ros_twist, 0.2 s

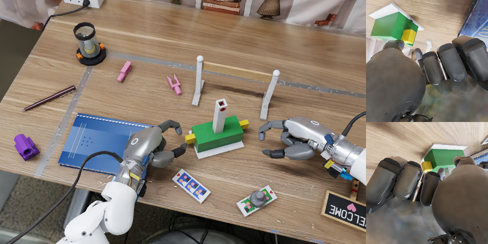R 487 -58 86, -17 67 -72, -95 -30 -5, 26, tips -43 -147 234, -40 -178 233, -11 -138 135, 9 -142 131, 21 -151 119. L 468 154 70, 44 -63 -64, 83 55 3, 27, tips -53 152 228, -50 187 228, -18 148 133, 0 151 127, 13 162 117. Camera 28 57 903, 51 11 -86, 20 -98 0

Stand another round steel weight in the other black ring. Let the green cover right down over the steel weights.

right_twist: {linear: {x: -0.102, y: -0.050, z: 0.001}, angular: {x: 0.27, y: 0.09, z: -0.07}}
right_gripper: {position: 0.029}
right_thumb: {thumb_x: 0.000, thumb_y: 0.000, thumb_z: 0.000}
right_index: {index_x: 0.000, index_y: 0.000, index_z: 0.000}
right_middle: {middle_x: 0.000, middle_y: 0.000, middle_z: 0.000}
right_ring: {ring_x: 0.000, ring_y: 0.000, ring_z: 0.000}
right_little: {little_x: 0.000, little_y: 0.000, little_z: 0.000}
left_twist: {linear: {x: 0.002, y: 0.001, z: -0.001}, angular: {x: 0.00, y: 0.00, z: 0.00}}
left_gripper: {position: 0.030}
left_thumb: {thumb_x: 0.000, thumb_y: 0.000, thumb_z: 0.000}
left_index: {index_x: 0.000, index_y: 0.000, index_z: 0.000}
left_middle: {middle_x: 0.000, middle_y: 0.000, middle_z: 0.000}
left_ring: {ring_x: 0.000, ring_y: 0.000, ring_z: 0.000}
left_little: {little_x: 0.000, little_y: 0.000, little_z: 0.000}
